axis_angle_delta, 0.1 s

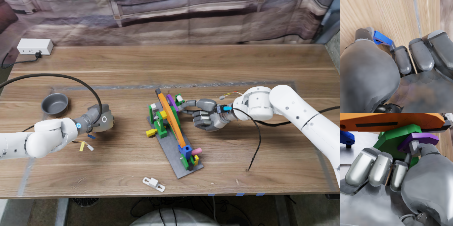R 587 -34 111, 20 98 -7, 4 6 100, 15, tips -39 -149 233, -39 -176 234, -14 -141 137, 7 -140 130, 21 -146 122. L 592 287 28, 62 45 -64, 59 -81 1, 39, tips -62 147 220, -63 197 221, -25 149 131, -6 151 126, 10 156 118. Camera 37 28 877, 57 -1 -82, -3 -100 0

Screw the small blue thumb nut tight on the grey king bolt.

right position: 0.0 0.0 0.0; rotation: 0.58 -0.75 -0.32 0.1; gripper: 0.0; thumb: 0.0 0.1 0.0; index: 0.0 0.1 0.0; middle: 0.0 0.0 0.0; ring: 0.0 0.0 0.0; little: 0.0 0.0 0.0
left position: -0.4 -0.4 2.8; rotation: -0.38 0.62 0.69 5.2; gripper: 0.0; thumb: 0.0 0.0 0.0
